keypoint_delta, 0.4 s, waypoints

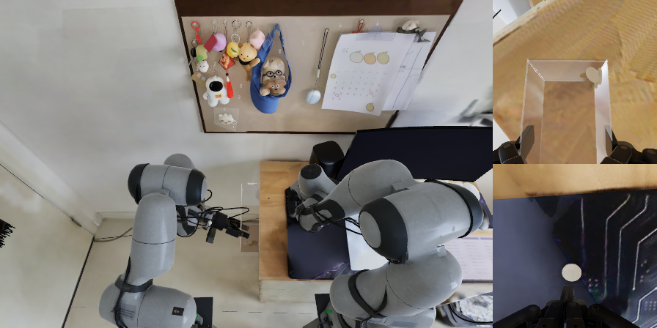R 252 1127 489, 18 98 -3, 7 2 100, 2. L -25 1232 467, 91 29 -28, -2 72 69, 81. Camera 1159, -2 83 56, 100 3 0

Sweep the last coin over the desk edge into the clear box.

R498507501498501502498501502 L500501500501471473499529527
